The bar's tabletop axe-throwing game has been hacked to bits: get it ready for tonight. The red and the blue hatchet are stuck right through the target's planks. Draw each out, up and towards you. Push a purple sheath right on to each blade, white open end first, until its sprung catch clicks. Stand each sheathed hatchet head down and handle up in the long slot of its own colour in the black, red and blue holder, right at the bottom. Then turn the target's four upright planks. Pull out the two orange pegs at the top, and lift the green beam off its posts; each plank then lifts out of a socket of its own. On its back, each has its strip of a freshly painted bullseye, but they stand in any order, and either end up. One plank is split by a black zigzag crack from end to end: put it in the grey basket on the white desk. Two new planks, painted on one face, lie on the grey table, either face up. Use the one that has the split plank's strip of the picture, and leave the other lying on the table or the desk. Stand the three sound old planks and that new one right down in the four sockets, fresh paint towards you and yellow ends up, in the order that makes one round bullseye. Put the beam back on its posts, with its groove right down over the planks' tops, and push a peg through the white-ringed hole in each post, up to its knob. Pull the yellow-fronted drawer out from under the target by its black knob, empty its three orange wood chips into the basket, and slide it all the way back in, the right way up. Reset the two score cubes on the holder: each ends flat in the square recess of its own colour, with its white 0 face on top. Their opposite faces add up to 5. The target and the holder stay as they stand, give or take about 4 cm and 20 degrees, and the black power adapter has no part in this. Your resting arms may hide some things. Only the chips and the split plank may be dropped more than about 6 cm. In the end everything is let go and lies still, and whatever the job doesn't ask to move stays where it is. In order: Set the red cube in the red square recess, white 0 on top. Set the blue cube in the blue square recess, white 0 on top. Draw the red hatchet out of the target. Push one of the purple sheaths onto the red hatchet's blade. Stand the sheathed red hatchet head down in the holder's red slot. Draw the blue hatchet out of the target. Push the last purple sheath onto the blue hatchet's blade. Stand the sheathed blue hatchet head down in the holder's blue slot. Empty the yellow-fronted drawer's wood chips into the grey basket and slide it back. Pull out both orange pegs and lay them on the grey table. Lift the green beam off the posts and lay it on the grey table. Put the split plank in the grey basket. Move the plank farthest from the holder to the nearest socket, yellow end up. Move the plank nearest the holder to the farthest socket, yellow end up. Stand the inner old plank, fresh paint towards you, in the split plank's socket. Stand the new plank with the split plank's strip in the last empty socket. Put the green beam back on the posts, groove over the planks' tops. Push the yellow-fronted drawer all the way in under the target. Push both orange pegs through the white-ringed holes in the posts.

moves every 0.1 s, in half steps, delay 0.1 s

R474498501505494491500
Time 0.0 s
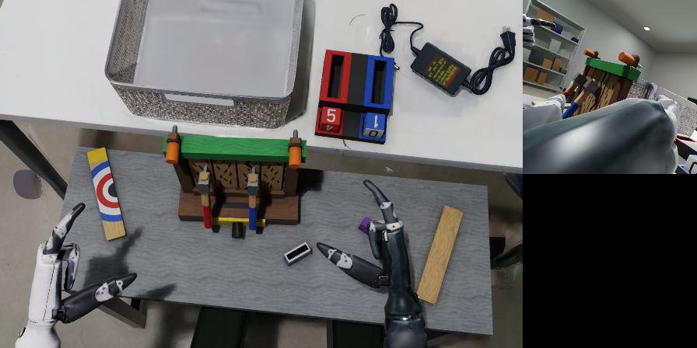C570 R536702310418466546557462573095e569721209 L458681296583495555452446569095e429700195

R452496502508488485500
R421500493513486474500
R401506481516486468500
R411520466519488459490e522498514
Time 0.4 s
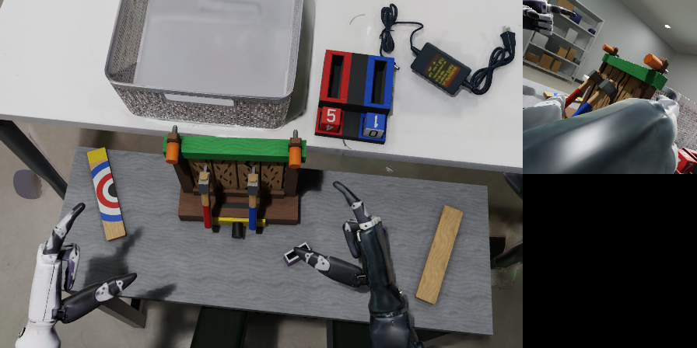C570 R521703307409480536541446574095e569721211 L458681296583495555452446569095e429700195

R431530458523490453490e546498511
R476544465524492445491
R507550471523494443495
R530552480521492441493e597486519
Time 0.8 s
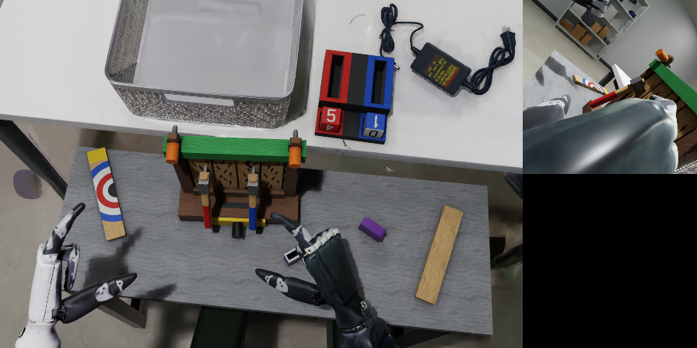C570 R510711299404508527512424564082e576720214 L458681296583495555452446569095e429700195

R543550485519490441495e612478527
R565544502521492441494
R572536512520494443500
R573528518518492446494
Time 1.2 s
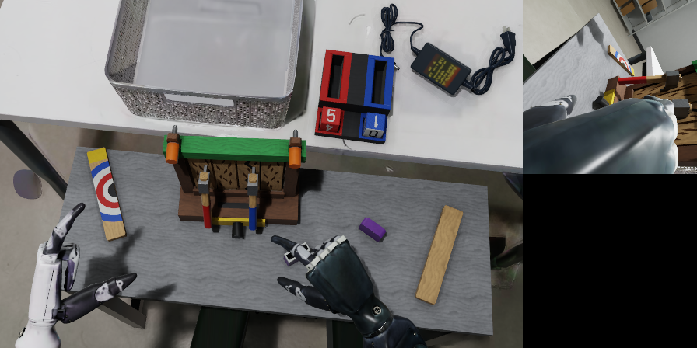C570 R517719297412540524477418553073e593716219 L458681296583495555452446569095e429700195

R575518523518490446500e603446554
R581506539522490443494e607432570
R591494554525488439500
R591474576529488438493
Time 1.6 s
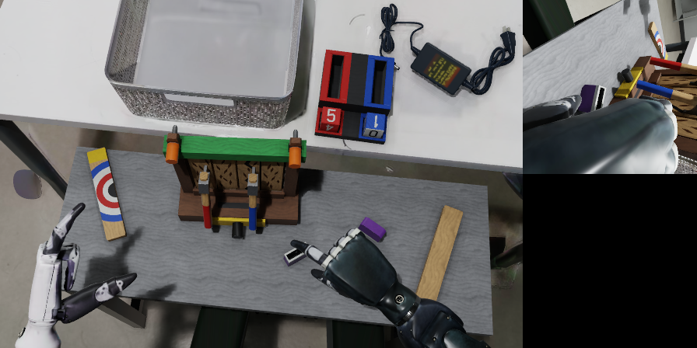C570 R529723302430567525445427540064e608706229 L458681296583495555452446569095e429700195

R584464585529486438494
R564446603529482436491e557382622
R552432619529482434494e536364639
R528416634531480440500
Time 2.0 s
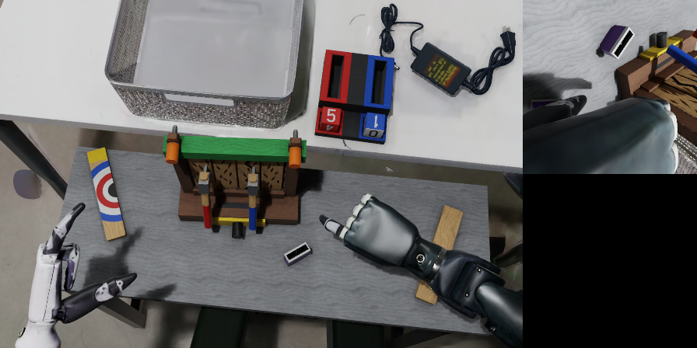C570 R540720316459587527414453520051e616689248 L458681296583495555452446569095e429700195

R502410637530480446500
R480430617525482453500
R466442601521482459500e438396604
R463454583518484464500e440398588
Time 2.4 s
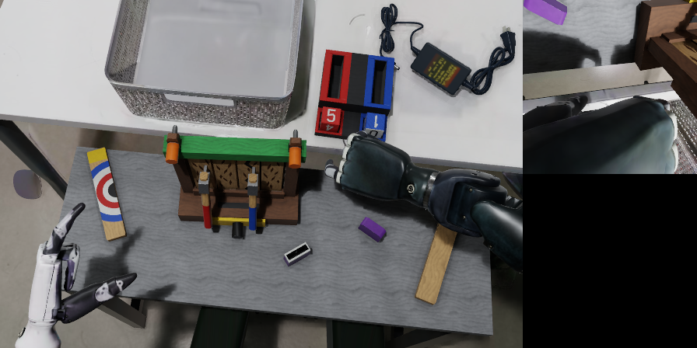C570 R541713337488592536401486504051e611670269 L458681296583495555452446569095e429700195

R469450578520488467500
R468450572519488474500
R469468558515488476500e437434548
R475478543512492482500
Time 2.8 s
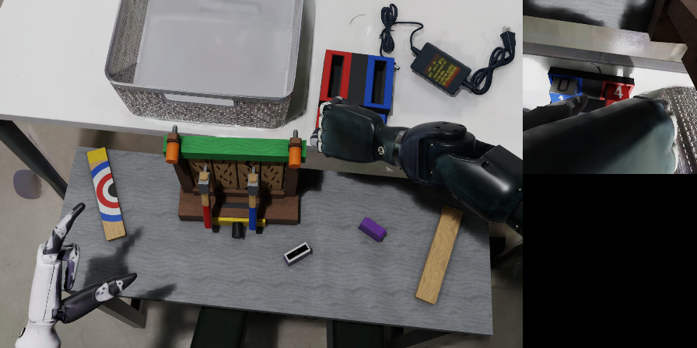C570 R538709350505589545400508495051e601657280 L458681296583495555452446569095e429700195

R477484531509494491500
R484488514506496497500
R492498503e493486505
Re498488502
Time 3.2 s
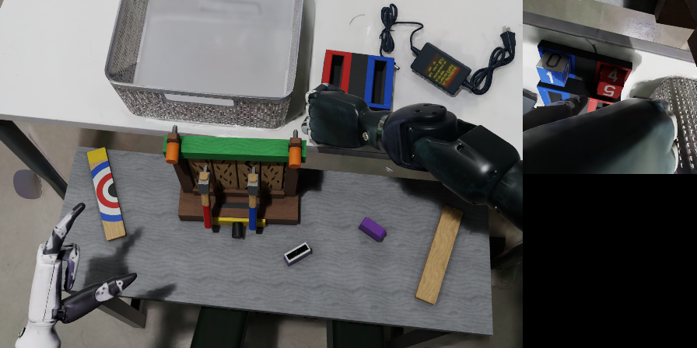C570 R536708354509587549401514493051e595653284 L458681296583495555452446569095e429700195

R498492502
R496490502
R498496498
hold
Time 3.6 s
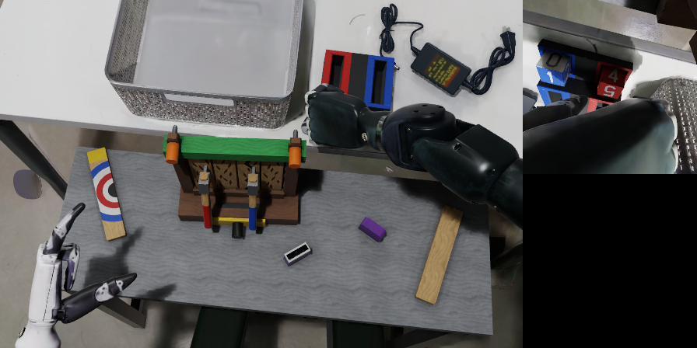C570 R536707354509587549401514493051e595652284 L458681296583495555452446569095e429700195

hold
hold
hold
R500512502
R501520506
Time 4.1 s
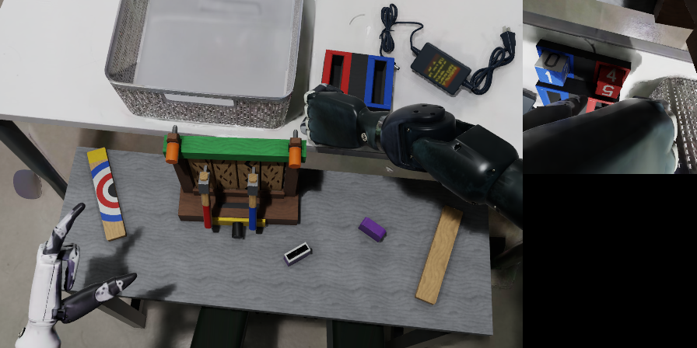C570 R535707354508587549401513493051e595652284 L458681296583495555452446569095e429700195

R501522506
R498524502e487490508
R498520498e487482508
R497504506
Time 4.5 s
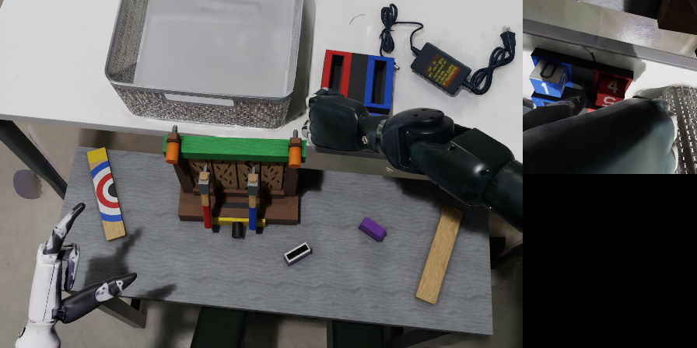C570 R537713353509588548401514493051e593652285 L458681296583495555452446569095e429700195

R491496511
R495504507
R494506501e487484508
R494504499e487478508
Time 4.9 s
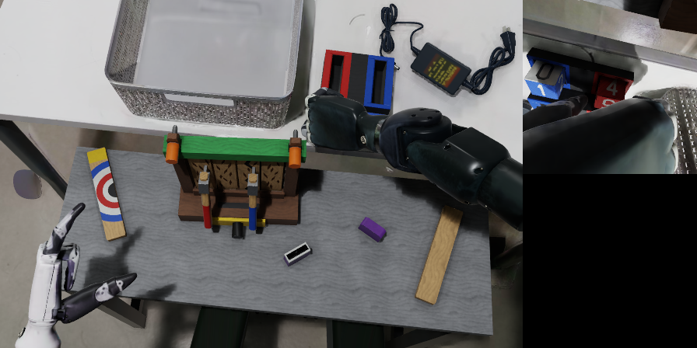C570 R536714355508587548401512494051e592651285 L458681296583495555452446569095e429700195

R492494501
R491486505
R496494502500498500460
R496498500500500500460
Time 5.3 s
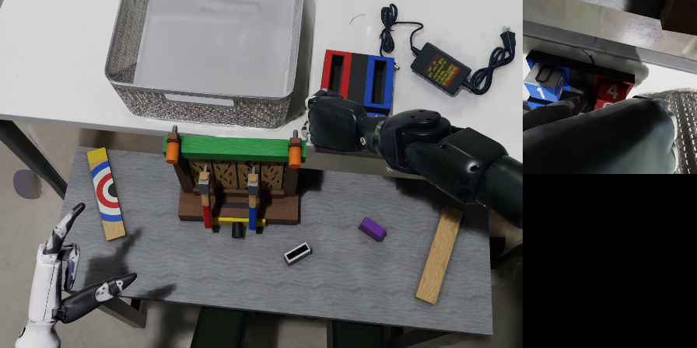C570 R536713355508587549401513493030e591649286 L458681296583495555452446569095e429700195

R496498498500500500476
R496498498500500500476
R498500500500500500476
hold
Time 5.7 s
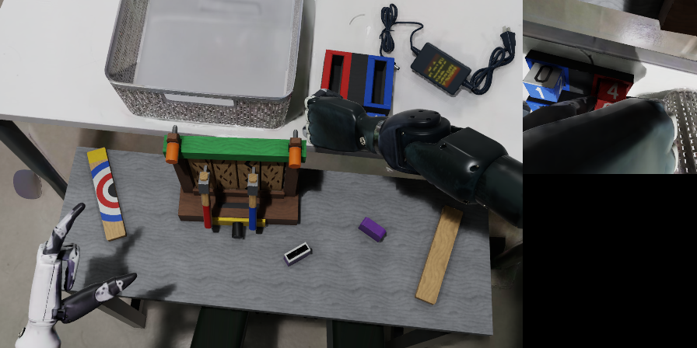C570 R536713355508587549401513494030e591648286 L458681296583495555452446569095e429700195

R502480502
R506458501500500498490
R506446497495506509490
R509446495490510517490
R527462491485514524490e535466490
